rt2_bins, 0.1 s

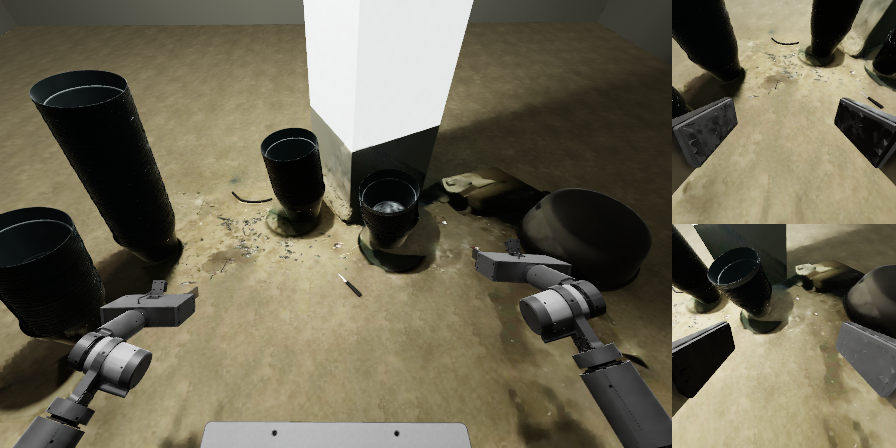R 630 -397 448, 76 0 -65, -3 -100 -4, 86. L 559 407 377, 73 2 -68, 2 -100 0, 86. Base. Head 0 48. Camera 151 -1 1102, 67 0 -75, 0 -100 0

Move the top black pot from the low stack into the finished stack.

0 128 128 128 128 128 128 0 129 128 128 128 128 128 0 128 128 128 128 128
